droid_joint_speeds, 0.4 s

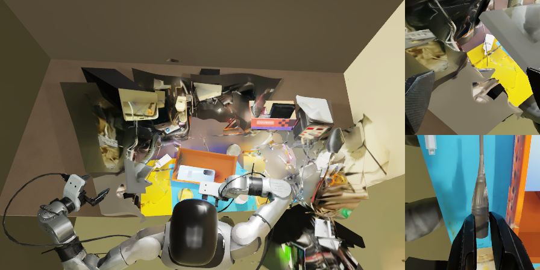R joints -74 -53 69 -37 87 72 -9, 179 -61 74, 4 25 -97, 99 -11 2, 11. L joints 56 69 90 -4 -47 43 -83, 160 348 261, 70 -42 -58, -48 -88 5, 82. Camera -12 -14 1113, 40 2 -92, 5 -100 0

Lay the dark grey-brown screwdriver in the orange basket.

[-0.10, 0.20, 0.03, 0.31, -0.27, 0.02, 0.30, 1.00, 0.00, 0.00, 0.00, 0.00, 0.00, 0.00, 0.00, 0.00]
